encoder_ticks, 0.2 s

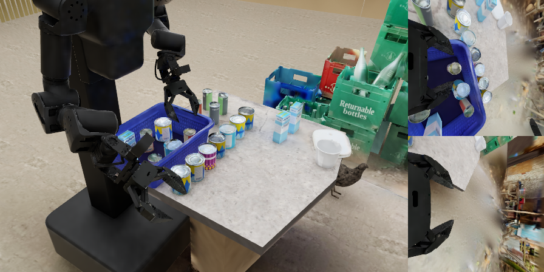R joints 7 -7 -18 -117 11 46 41, 491 -331 202, 80 22 -56, 26 -97 0, 95. L joints 51 30 -17 -149 19 49 23, 177 122 132, 55 -20 -81, -34 -94 0, 81. Camera 873 -823 865, -45 69 -57, 84 55 0
2125,1969,1838,720,2171,2567,2510,95,2634,2391,1850,354,2266,2611,2311,81

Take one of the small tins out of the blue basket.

2125,1969,1838,720,2171,2567,2510,95,2582,2375,1830,416,2261,2599,2299,69
